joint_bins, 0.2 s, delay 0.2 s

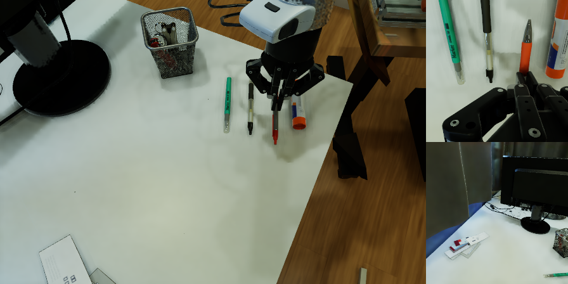R joints 32 35 19 -129 -23 172 -19, 472 -306 60, 20 0 -98, 2 100 0, 8. Camera 811 -398 544, -46 -4 -89, -8 100 0

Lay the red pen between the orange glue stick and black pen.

131 131 122 126 126 136 128 0
